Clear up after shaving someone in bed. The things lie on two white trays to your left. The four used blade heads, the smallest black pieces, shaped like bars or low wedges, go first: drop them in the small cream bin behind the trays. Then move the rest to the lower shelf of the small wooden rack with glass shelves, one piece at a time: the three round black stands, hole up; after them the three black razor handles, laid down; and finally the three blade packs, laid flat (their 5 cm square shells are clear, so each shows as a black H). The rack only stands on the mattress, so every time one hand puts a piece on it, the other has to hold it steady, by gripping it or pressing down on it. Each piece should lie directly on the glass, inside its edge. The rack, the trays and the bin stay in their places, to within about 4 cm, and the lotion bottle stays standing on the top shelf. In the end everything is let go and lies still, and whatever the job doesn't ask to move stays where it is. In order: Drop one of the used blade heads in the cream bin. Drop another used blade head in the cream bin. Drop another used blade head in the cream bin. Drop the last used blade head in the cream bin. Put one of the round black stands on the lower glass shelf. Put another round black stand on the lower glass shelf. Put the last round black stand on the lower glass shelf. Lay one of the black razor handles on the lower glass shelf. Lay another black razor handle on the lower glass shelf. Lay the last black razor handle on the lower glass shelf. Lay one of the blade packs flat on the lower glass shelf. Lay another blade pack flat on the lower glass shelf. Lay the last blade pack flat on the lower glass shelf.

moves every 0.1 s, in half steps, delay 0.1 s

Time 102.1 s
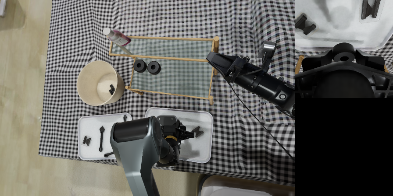C571 R496644297419501558499400500009 L460711252494589546400494500052

L522354576502490488490
L521364572500492488490
L515400555499492492490
L512428543501496494490
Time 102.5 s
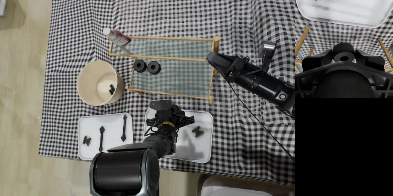C571 R496644297419501558499400500009 L463689263497589546400499495052

L505462522
L499482510500498498490
L499490508
L497490510
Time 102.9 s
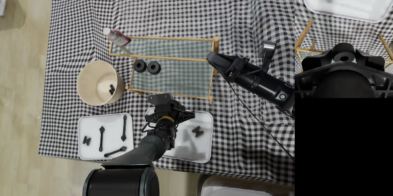C571 R496644297419501558499400500009 L464686264498590544400500494052

L498488514
L498488514
L498488514
L498488516
L498488514
L498488514
L498488514
L498488514
L498488516
L498490514
L497494510
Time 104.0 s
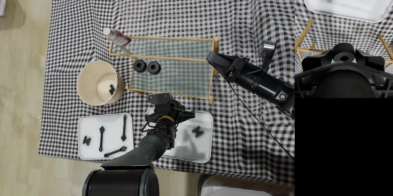C571 R496644297419501558499400500009 L464685265498590545400500494052

L499496506
L499496506
L499496506
L499496506
L499496506
L499496504
L498496502
